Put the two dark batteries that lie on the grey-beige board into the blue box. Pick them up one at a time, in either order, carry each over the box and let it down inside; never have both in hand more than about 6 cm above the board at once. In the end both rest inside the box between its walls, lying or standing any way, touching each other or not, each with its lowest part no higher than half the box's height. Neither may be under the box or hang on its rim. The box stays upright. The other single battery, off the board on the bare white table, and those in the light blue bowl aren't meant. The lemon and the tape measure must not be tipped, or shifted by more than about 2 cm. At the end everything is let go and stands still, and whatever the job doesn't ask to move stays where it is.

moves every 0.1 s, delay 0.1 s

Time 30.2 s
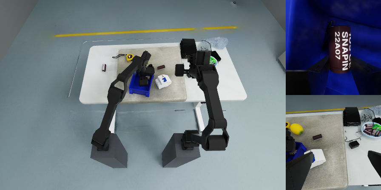C560 R565663390500564577600500500087 L502727421513596523505523403030

L500508499499500501514
L501509497
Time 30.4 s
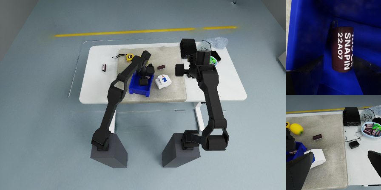C560 R565663390500564577600500500087 L502727423513596525506524403043

L500509496
L500510496
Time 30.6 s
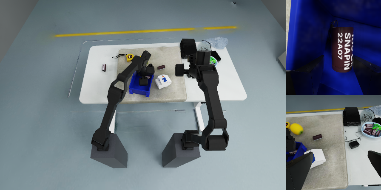C560 R565663390500564577600500500087 L502727423513596525506524403043

L500491496501501499500
L500471497504501497500
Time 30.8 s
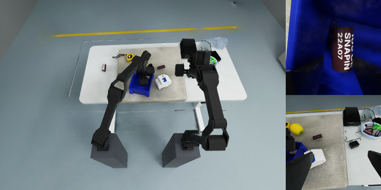C560 R565663390500564577600500500087 L502727422513596525506524403043

L496455496507499496500
L492442496509498495500
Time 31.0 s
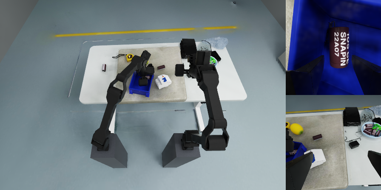C560 R565663390500564577600500500087 L502718421516595528506528404043

L475450489506496497500
L462460483502493499500
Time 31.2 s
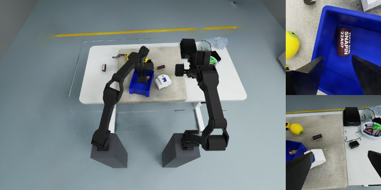C560 R565663390500564577600500500087 L500710420517593533508532406043

L456466479500492500500
L456466478500491500500
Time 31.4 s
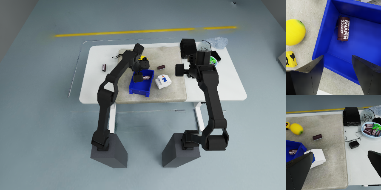C560 R565663390500564577600500500087 L491702416516593534513533406043

L456464478500492500500
L455466479500492500500
